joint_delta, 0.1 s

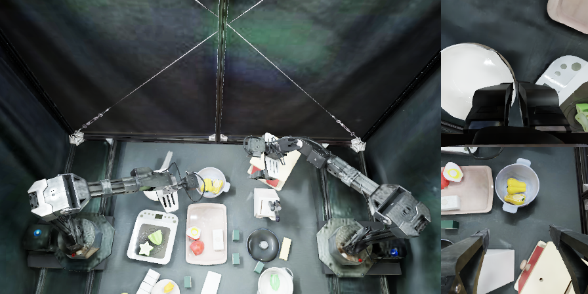R joints -48 -5 19 38 52 -64, 227 -109 224, -2 64 -77, 100 2 -1, 70. L joints 25 5 27 7 61 0, 154 193 77, 6 11 -99, -93 -34 -9, 1. Camera -207 8 1260, 44 -1 -90, 2 -100 2

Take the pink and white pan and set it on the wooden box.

L496459463501552595499
